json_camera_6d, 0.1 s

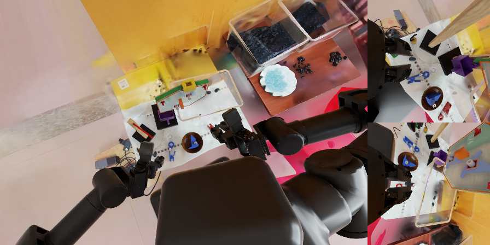R 151 22 784, -29 -25 92, 84 -52 13, 16. L -142 165 842, 7 -16 98, 99 16 -4, 29. Camera 900, 1 -27 -96
{"right": {"position": [0.151, 0.022, 0.784], "rotation": [-0.451, -0.817, -0.359, 0.844, -0.522, 0.127], "gripper": 0.016}, "left": {"position": [-0.142, 0.165, 0.842], "rotation": [0.154, -0.974, -0.168, 0.986, 0.163, -0.040], "gripper": 0.029}}

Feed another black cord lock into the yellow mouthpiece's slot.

{"right": {"position": [0.152, -0.021, 0.739], "rotation": [-0.425, -0.784, -0.452, 0.840, -0.527, 0.125], "gripper": 0.000}, "left": {"position": [-0.142, 0.165, 0.843], "rotation": [0.155, -0.973, -0.169, 0.986, 0.164, -0.041], "gripper": 0.030}}
